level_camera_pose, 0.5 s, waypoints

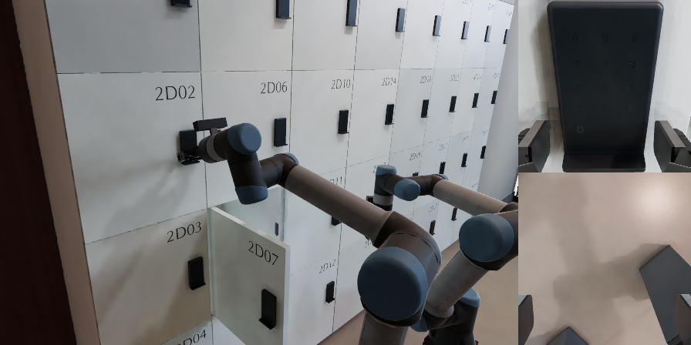R 494 681 1284, -1 100 -5, 100 1 -3, 85. L -202 266 1018, -60 34 72, 77 0 64, 62. Camera 888, 0 30 95, 100 0 0
R623670571499600495600501497085 L450567504440534572577500564062

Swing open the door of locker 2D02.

R624670571 L449566505440534572577500564057
